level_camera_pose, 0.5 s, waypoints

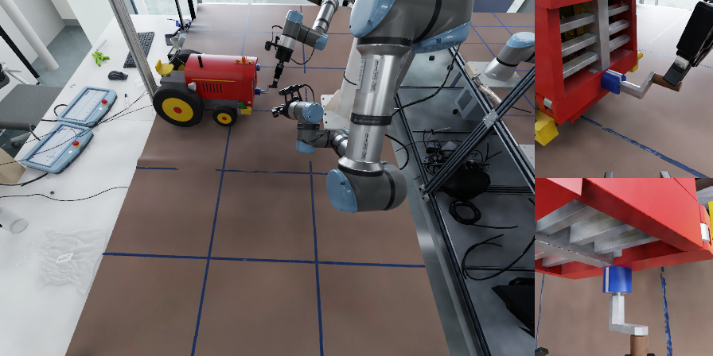R 33 864 1154, -30 79 -53, 5 57 82, 15. L 50 874 987, -38 58 72, 88 0 47, 43. Camera 1009, 0 83 56, 100 0 0
R508716539470579447505557582015 L513718497462558572588500547043

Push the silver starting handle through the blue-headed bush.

R508718539469579447505557582000
